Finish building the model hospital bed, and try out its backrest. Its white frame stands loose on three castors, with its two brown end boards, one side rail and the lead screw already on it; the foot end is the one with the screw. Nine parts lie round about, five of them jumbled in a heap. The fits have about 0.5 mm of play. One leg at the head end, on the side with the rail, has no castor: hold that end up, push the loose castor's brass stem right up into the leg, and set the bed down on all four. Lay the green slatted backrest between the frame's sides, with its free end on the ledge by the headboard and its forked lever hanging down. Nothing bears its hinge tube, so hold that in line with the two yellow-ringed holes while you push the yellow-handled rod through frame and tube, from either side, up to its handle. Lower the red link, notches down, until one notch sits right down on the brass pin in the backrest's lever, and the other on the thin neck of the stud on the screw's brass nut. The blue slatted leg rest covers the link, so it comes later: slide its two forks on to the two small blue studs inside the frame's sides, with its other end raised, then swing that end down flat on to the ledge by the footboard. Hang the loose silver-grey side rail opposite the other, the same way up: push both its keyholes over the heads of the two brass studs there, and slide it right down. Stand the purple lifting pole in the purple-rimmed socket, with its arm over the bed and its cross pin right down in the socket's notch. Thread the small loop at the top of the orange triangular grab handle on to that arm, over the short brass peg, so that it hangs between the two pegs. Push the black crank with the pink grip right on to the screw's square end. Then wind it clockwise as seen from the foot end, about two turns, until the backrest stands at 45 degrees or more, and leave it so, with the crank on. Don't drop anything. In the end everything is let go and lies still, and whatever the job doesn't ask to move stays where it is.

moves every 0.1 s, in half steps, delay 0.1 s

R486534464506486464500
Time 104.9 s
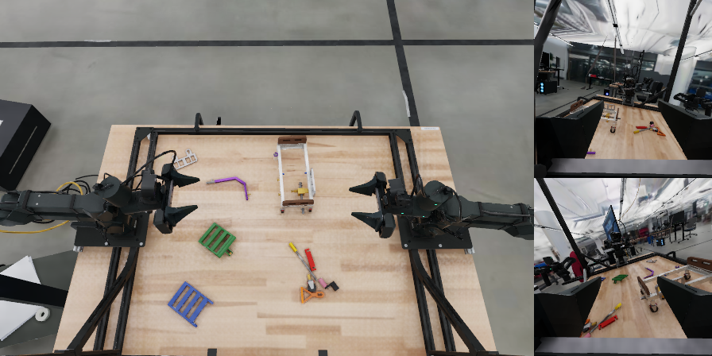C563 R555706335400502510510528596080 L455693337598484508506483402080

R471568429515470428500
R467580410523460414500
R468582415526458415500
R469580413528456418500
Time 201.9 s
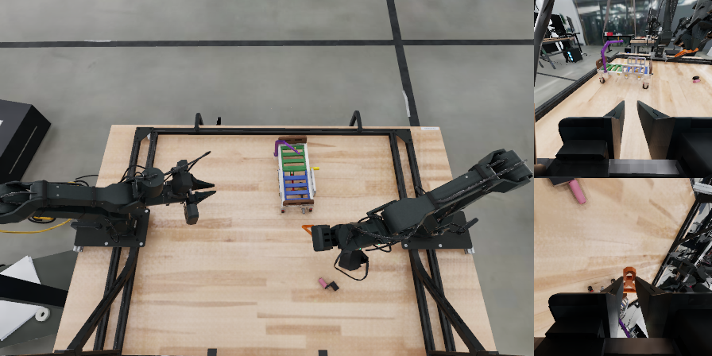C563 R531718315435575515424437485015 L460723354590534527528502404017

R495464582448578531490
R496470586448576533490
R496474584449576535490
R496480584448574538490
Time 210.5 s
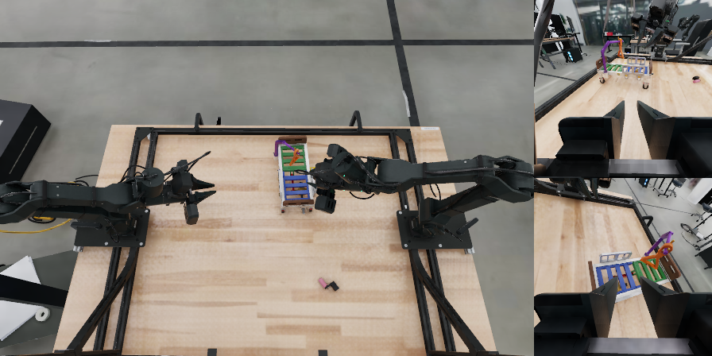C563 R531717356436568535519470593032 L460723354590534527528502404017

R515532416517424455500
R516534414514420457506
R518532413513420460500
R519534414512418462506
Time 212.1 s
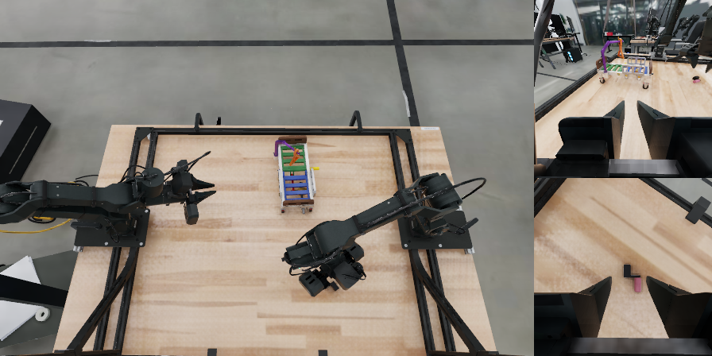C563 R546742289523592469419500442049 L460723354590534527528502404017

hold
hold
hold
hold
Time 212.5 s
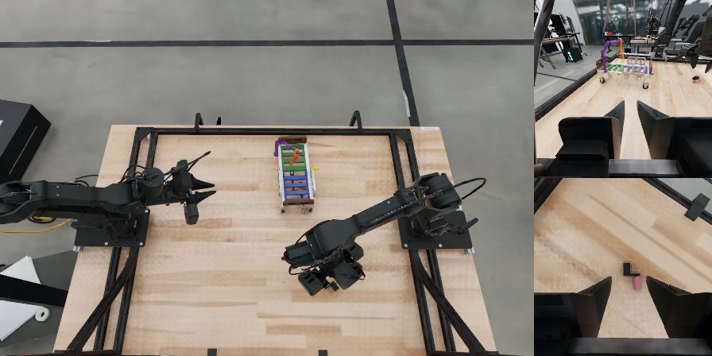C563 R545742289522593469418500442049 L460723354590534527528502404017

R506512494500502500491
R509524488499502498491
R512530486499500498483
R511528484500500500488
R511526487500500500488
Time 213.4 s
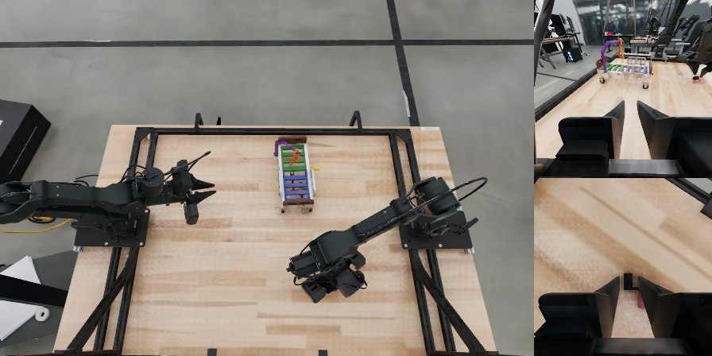C563 R548750285522592469418500443025 L460723354590534527528502404017

R502520496
R502512499
R500504500
R500502500500500500476
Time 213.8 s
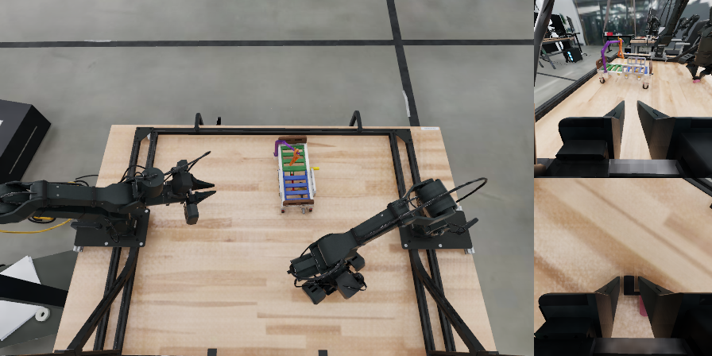C563 R549753285522592469418500443025 L460723354590534527528502404017

R500502500500502500476
R500500500500500500487
R500500500500500500488
R499500498500500500488
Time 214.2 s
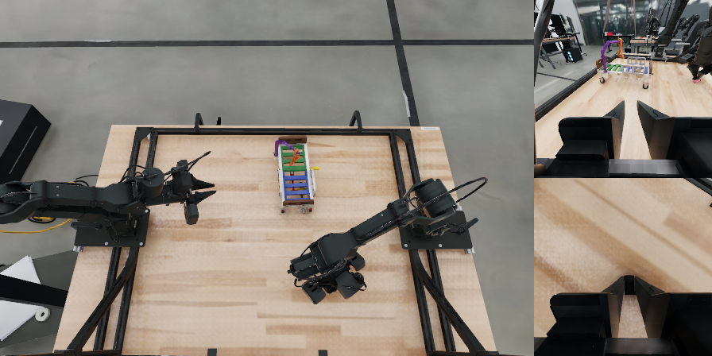C563 R549753285522592469418500443014 L460723354590534527528502404017

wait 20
R498482504500502500490
R499464505502504499490
R492466521513534495490
R487480533523562488490
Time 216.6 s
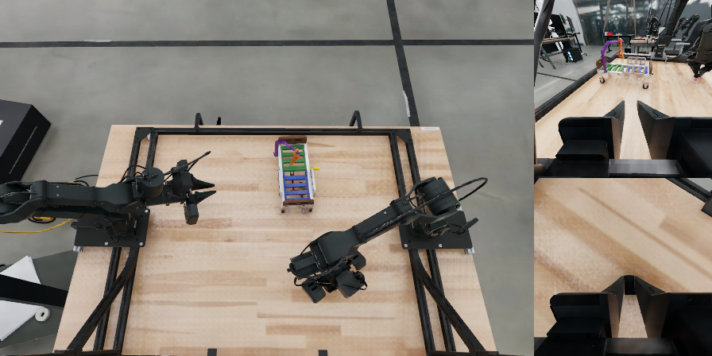C563 R548749285522593469416502446014 L460723354590534527528502404017

R483492542530582484490
R480494545531588486490
R481494546532590488490
R480494545532592490490
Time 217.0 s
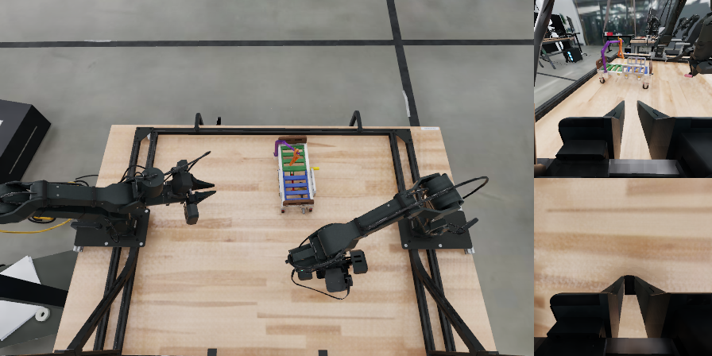C563 R545748293516596479401516501014 L460723354590534527528502404017

R480494545529594494490
R481494546527594495490
R481494546527596498490
R480494545526594501490
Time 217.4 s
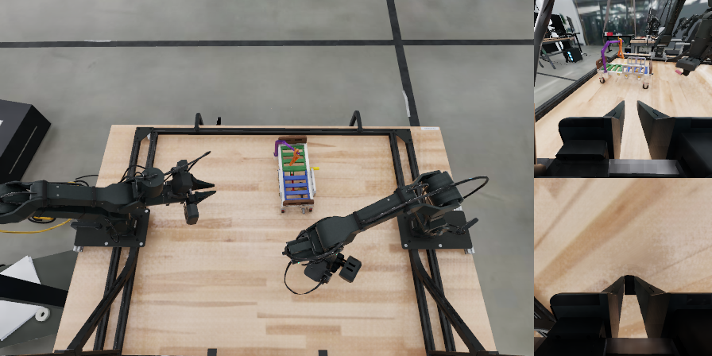C563 R541747303510599491424514563014 L460723354590534527528502404017

R482496544525594504490
R482494544525594506490
R481496546522594510490
R481494546522594513490
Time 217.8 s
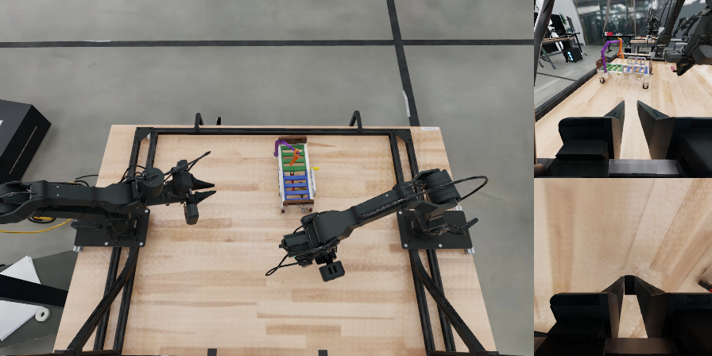C563 R538746311506600503479498598014 L460723354590534527528502404017

R481494546521594515490
R481494546522596517490
R480494545519594521490
R480494545519594524490
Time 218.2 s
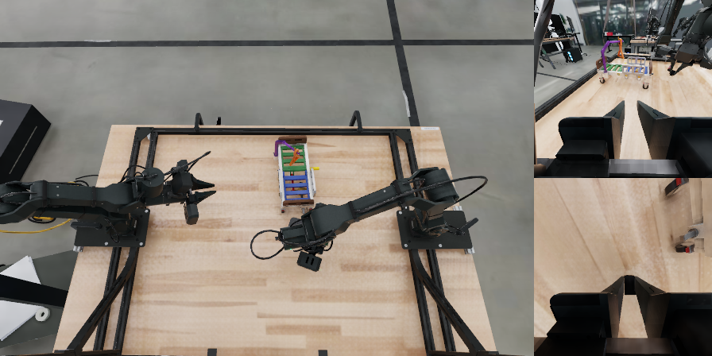C563 R534745320502599517543484589014 L460723354590534527528502404017

R480494545518592526490
R480494545519592528490
R481494546518592531490
R481494546518590534490
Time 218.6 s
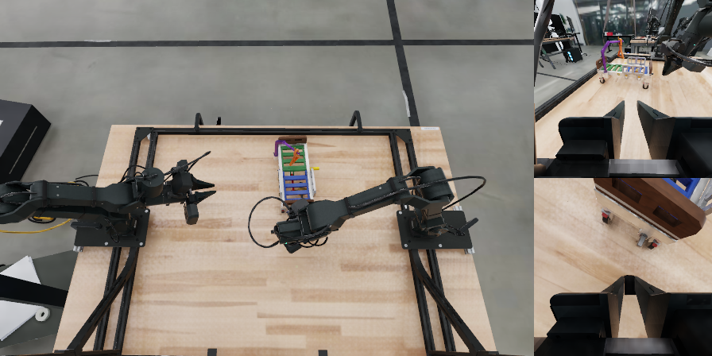C563 R530744329499595530590488542014 L460723354590534527528502404017

R486500539512562523490
R492504533506534515490
R497504518501512506490
R500502507
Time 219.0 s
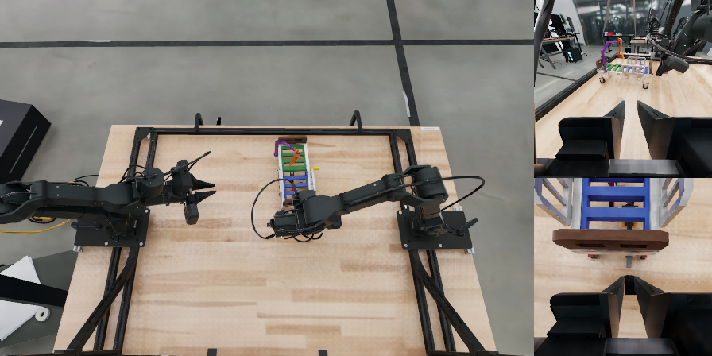C563 R528744336498593538600500505014 L460723354590534527528502404017

hold
hold
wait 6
R500502504502498499490
R499502510
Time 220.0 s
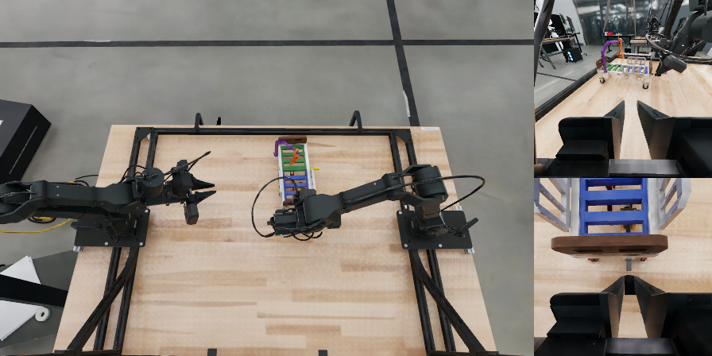C563 R528744337498592538600500504014 L460723354590534527528502404017

R500502512
R499500510
R500500507
R500500507
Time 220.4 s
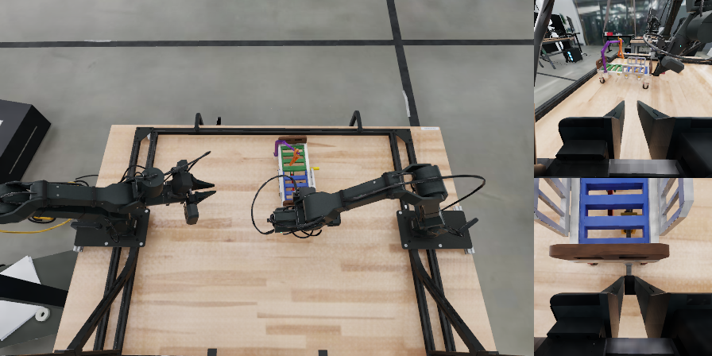C563 R528744338498592538600500504014 L460723354590534527528502404017

R500500512
R499500514
R500500516
R499500514
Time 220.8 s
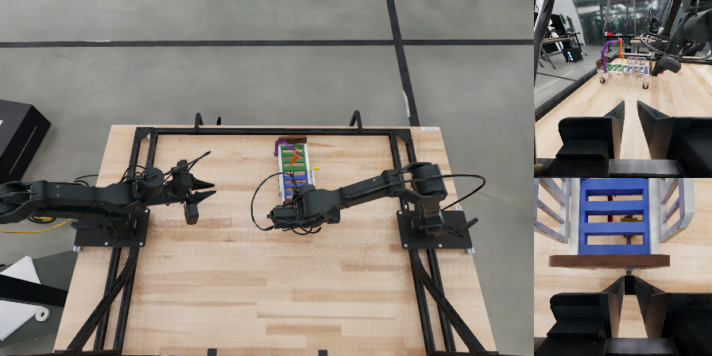C563 R528744341498592538600500504014 L460723354590534527528502404017

R499500510
R500500504
hold
hold
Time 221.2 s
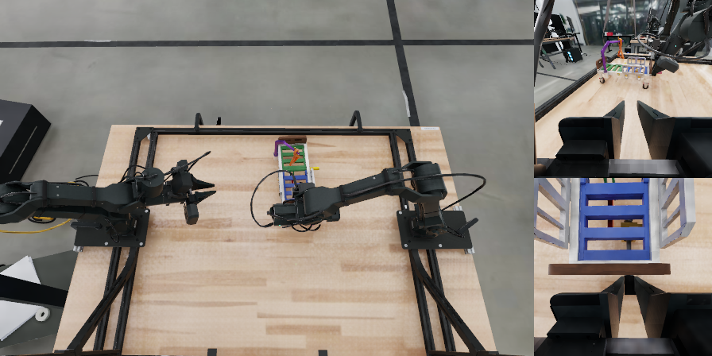C563 R528744342498592538600500505014 L460723354590534527528502404017

R501500502502500499514
R501500502502500499512
R499500503500500500510
hold
hold
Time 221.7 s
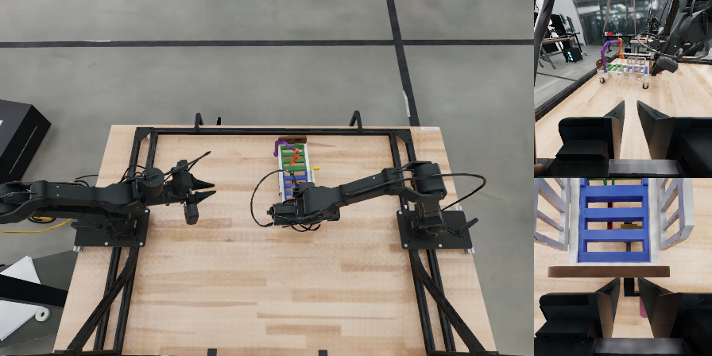C563 R528744342498592539600500505025 L460723354590534527528502404017

hold
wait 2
R501486497
R501472495
R508474481503500501500
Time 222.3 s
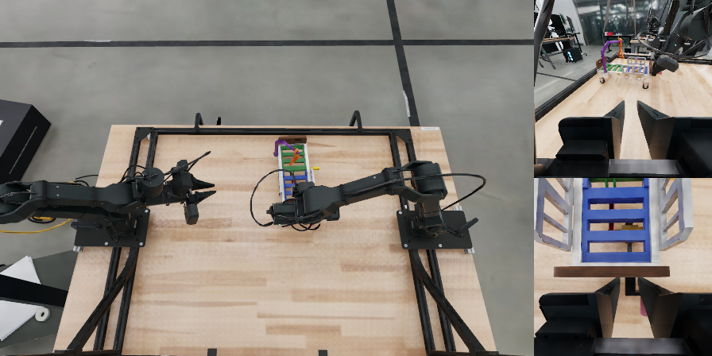C563 R528743342498592538600500505025 L460723354590534527528502404017

R518486471
R528496460505502501506
R533502454507502500506
R522502471
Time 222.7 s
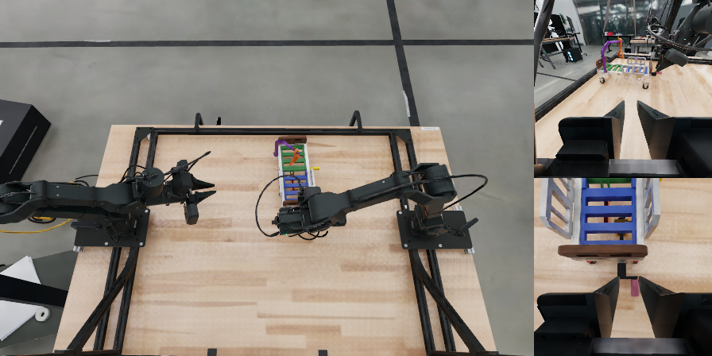C563 R532740336498591541600500504028 L460723354590534527528502404017

R506500490
hold
hold
hold
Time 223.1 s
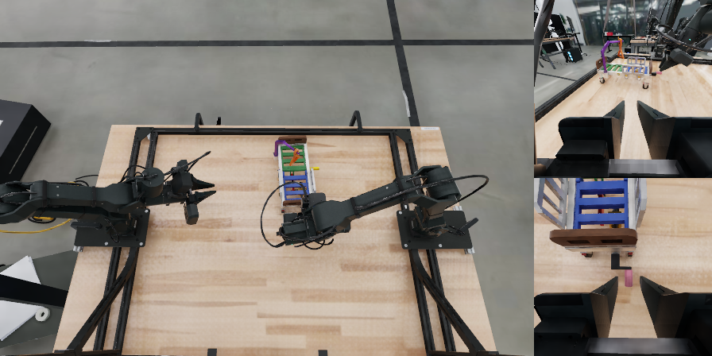C563 R534740333498590543600500504030 L460723354590534527528502404017

hold
R501508502
R501516502
R500520504
R499520503
R502520503500498500494
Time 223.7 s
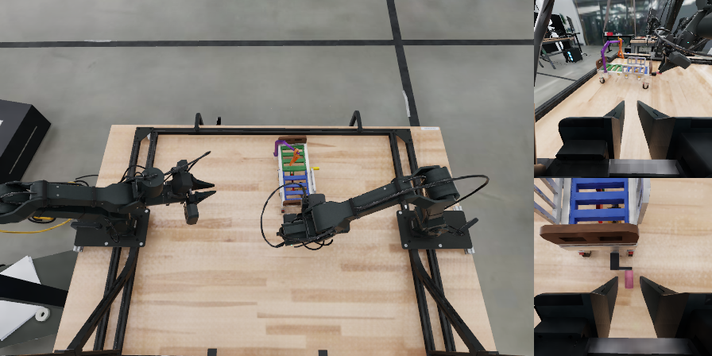C563 R534743334498590543600500504030 L460723354590534527528502404017

R501520502500498500494
R501512502500500500472
R500504500500500500475
R501500502499500498488
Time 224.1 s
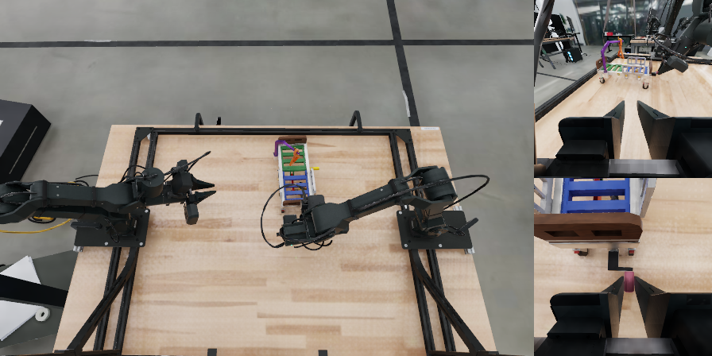C563 R534745334498590543600500505013 L460723354590534527528502404017

R500500500500500500489
R500500500500500500489
R501502502500500500489
hold
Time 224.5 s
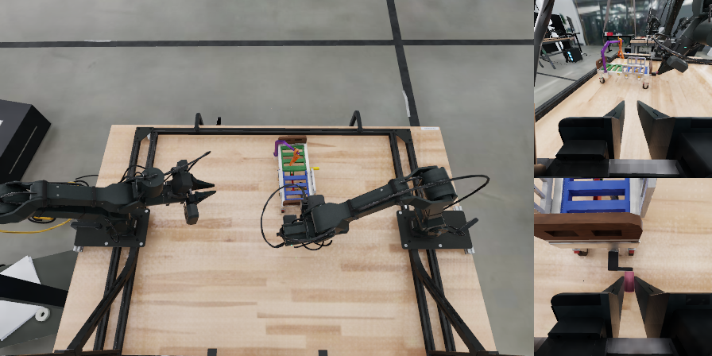C563 R534745334498590542600500505013 L460723354590534527528502404017

hold
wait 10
R498504501
R499510498
R495518499
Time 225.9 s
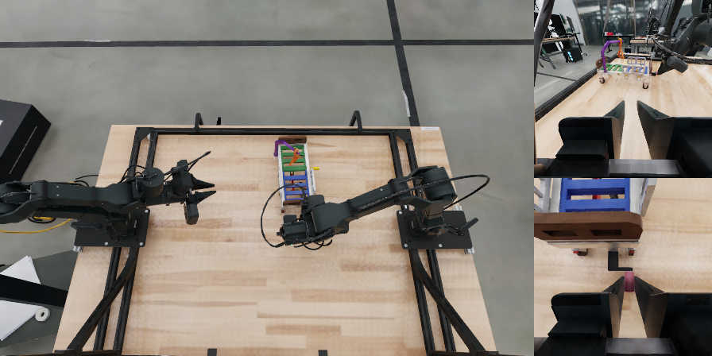C563 R534746334498591542600501505013 L460723354590534527528502404017

R488524500
R478522499
R474520499
R467508499
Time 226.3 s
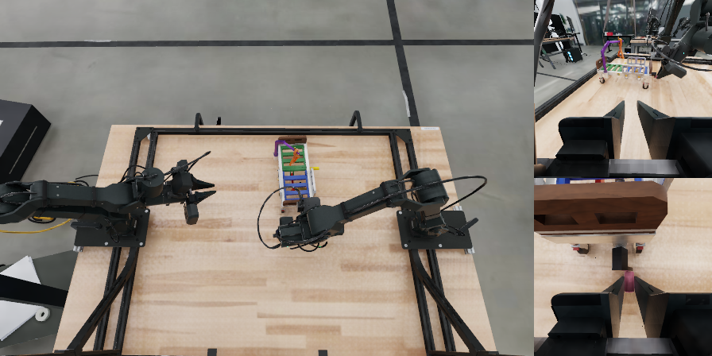C563 R530750334497591542600501504013 L460723354590534527528502404017

R464500498
R469488500
R471480499
R481472500
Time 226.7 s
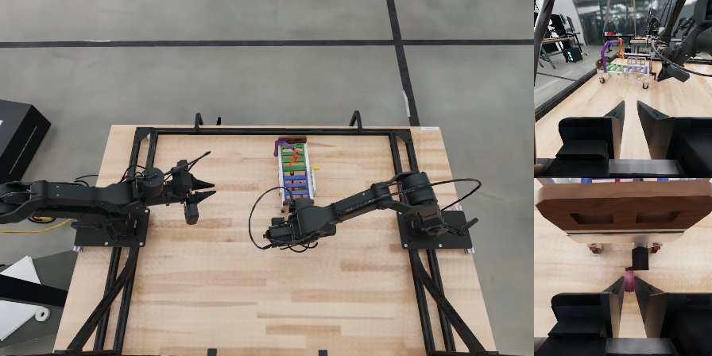C563 R525749334498591542600500504013 L460723354590534527528502404017

R488468500
R500466500
R509466499
R522474501
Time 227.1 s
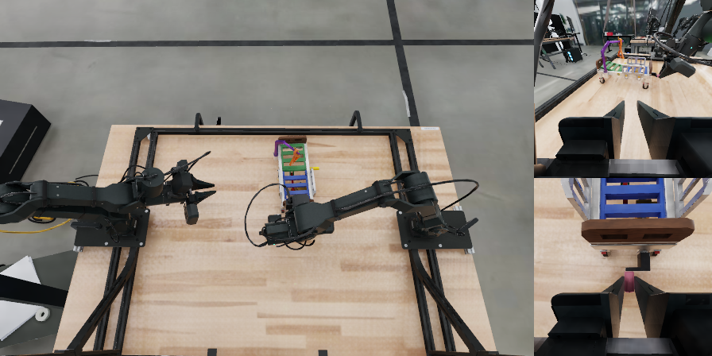C563 R523743334498591542600500504013 L460723354590534527528502404017

R528480500
R533492501
R535500500
R532514502
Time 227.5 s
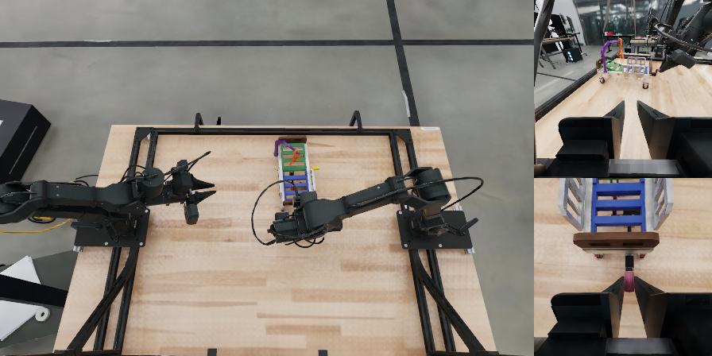C563 R529740334497591542600501505013 L460723354590534527528502404017

R529522501
R519528500
R509534499
R500534500
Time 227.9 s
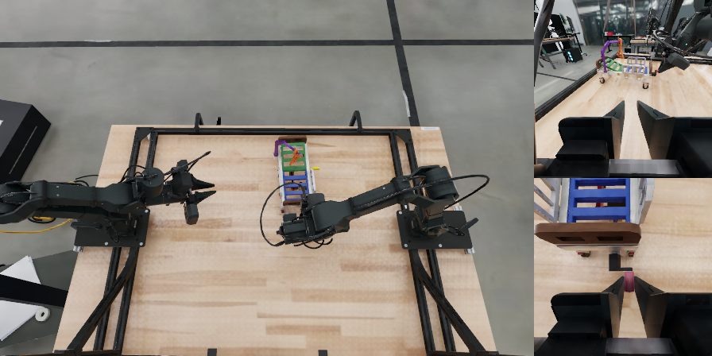C563 R534744334498591542600500505013 L460723354590534527528502404017

R490534499
R478528499
R473522498
R468510498
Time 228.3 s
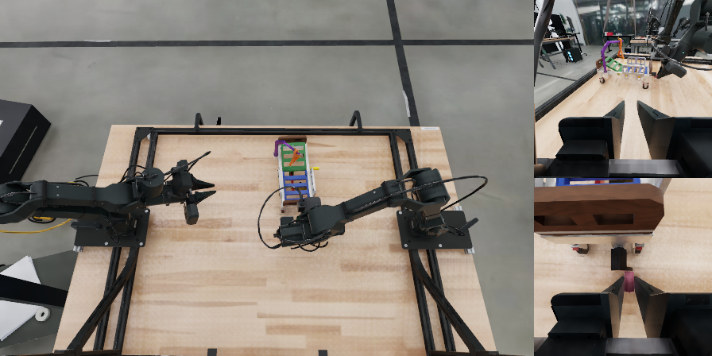C563 R531750334497591542600501505013 L460723354590534527528502404017

R466502497
R467492499
R469484500
R478474499
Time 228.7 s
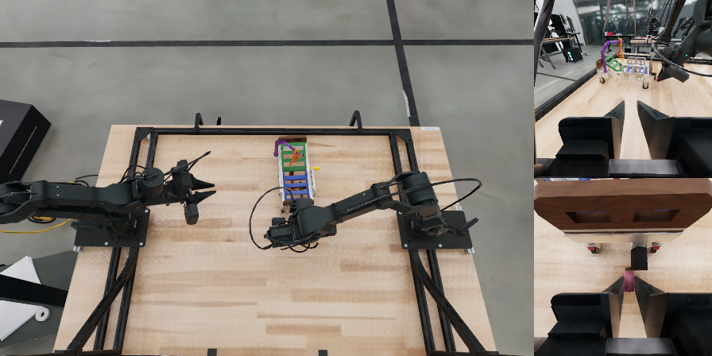C563 R525750334498591542600500504013 L460723354590534527528502404017

R486468499
R497466499
R506466499
R519472500
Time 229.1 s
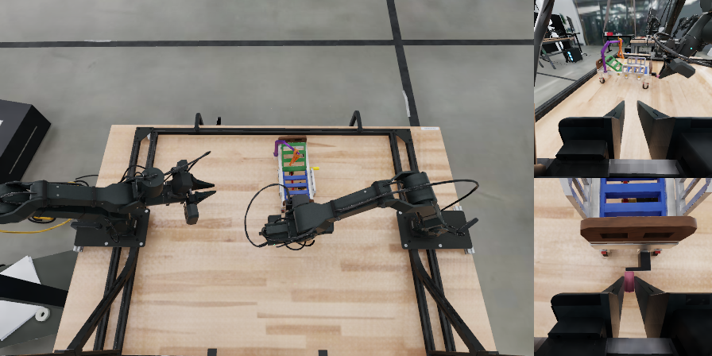C563 R523744334498591542600500504013 L460723354590534527528502404017

R526476501
R532488499
R533498501
R533510501
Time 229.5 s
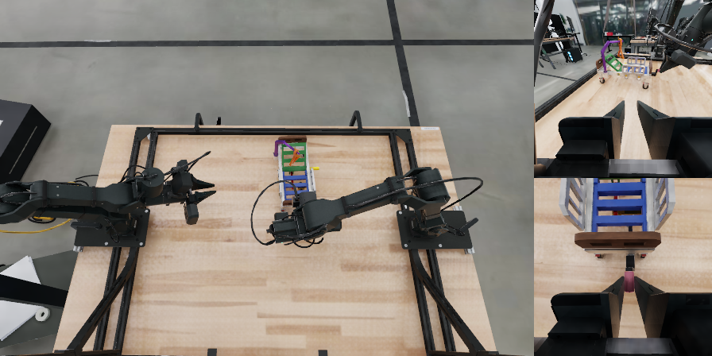C563 R528740334497591542600500505013 L460723354590534527528502404017

R531520500
R522528501
R513532499
R502532499
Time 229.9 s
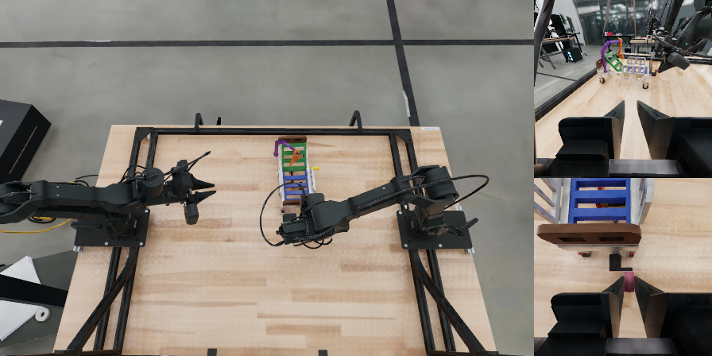C563 R533744334498591542600500505013 L460723354590534527528502404017

R493534500
R483528499
R479522501
R478512499
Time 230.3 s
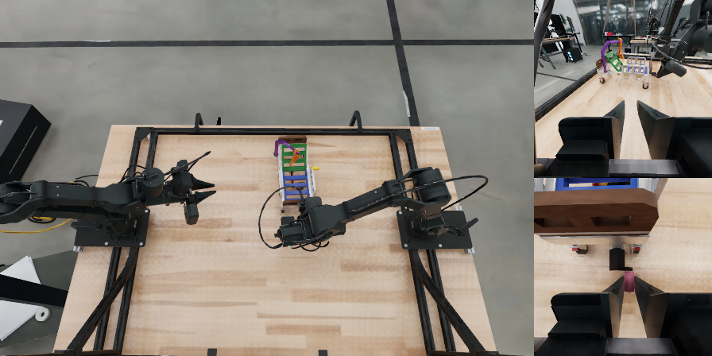C563 R531749334497591542600501505013 L460723354590534527528502404017

R483506499
R492504498
hold
hold
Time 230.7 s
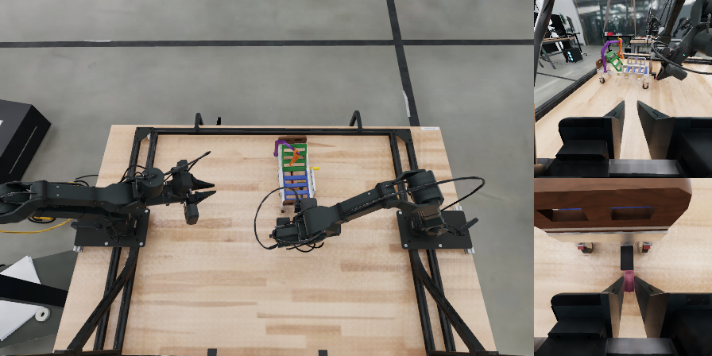C563 R529751334497591542600501504013 L460723354590534527528502404017

hold
R500502500500500500514
R500500500500500500512
R502502499499500498510
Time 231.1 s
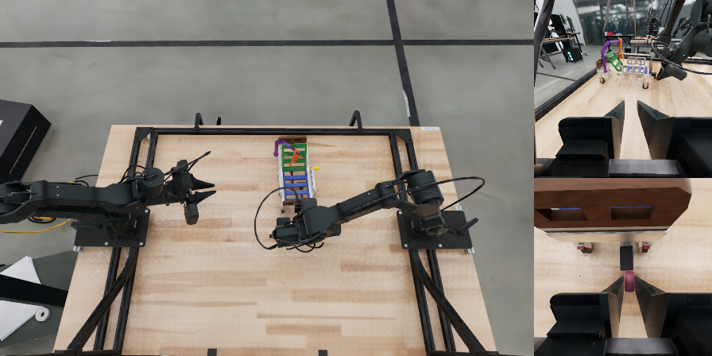C563 R529751334498591542600501504018 L460723354590534527528502404017

hold
hold
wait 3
R499482491
R500466481
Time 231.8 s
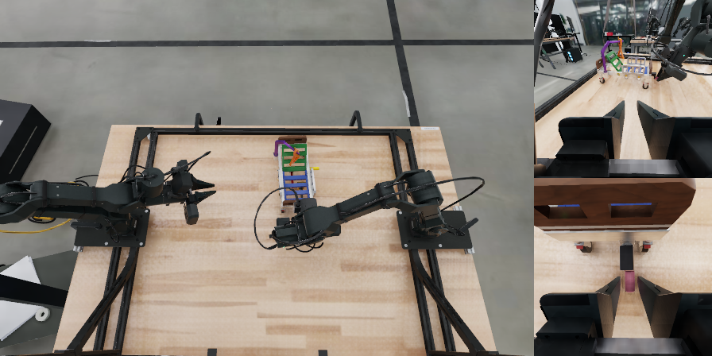C563 R529751334498591542600500505024 L460723354590534527528502404017

R502458457
R502462441
R503464431
R504464428
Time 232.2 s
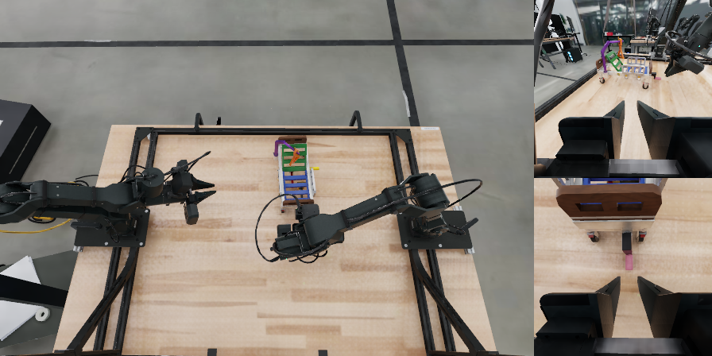C563 R529743325497591542600501505024 L460723354590534527528502404017

R504478456
R502492485
hold
hold
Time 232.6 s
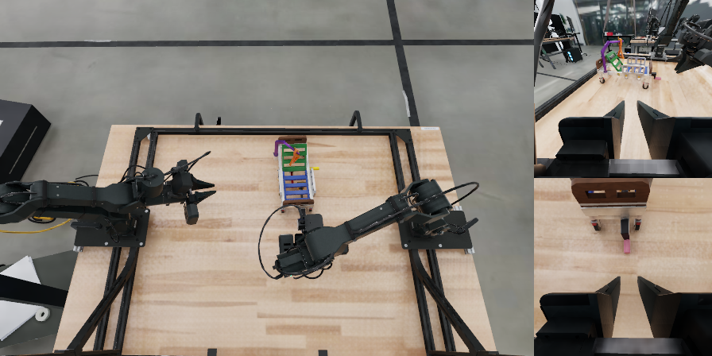C563 R530739318498591542600500504024 L460723354590534527528502404017

hold
hold
hold
hold
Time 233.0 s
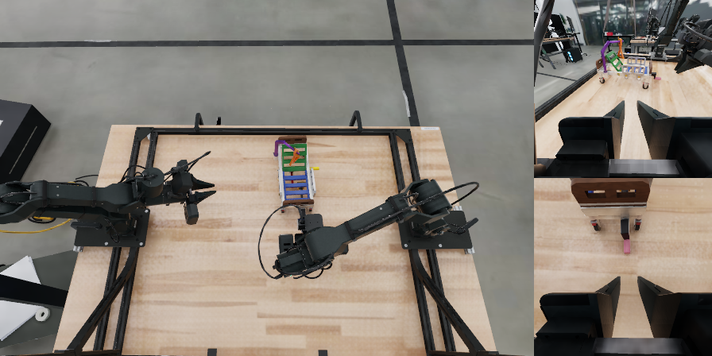C563 R530739318498591542600500504024 L460723354590534527528502404017

hold
hold
hold
hold
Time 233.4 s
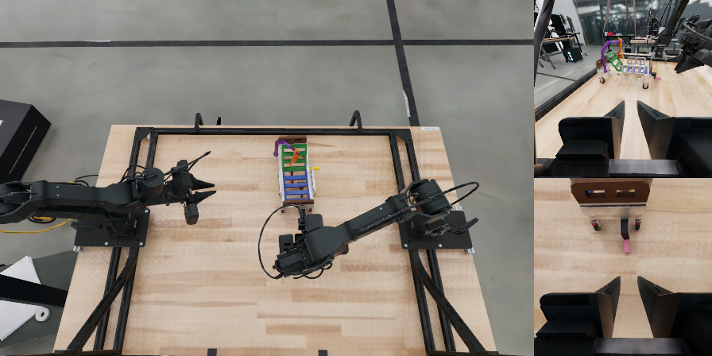C563 R530739318498591542600500504024 L460723354590534527528502404017

hold
hold
hold
hold
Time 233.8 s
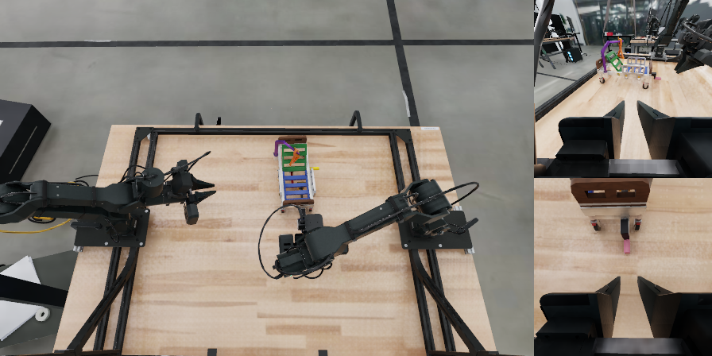C563 R530739318498591542600500504024 L460723354590534527528502404017

done
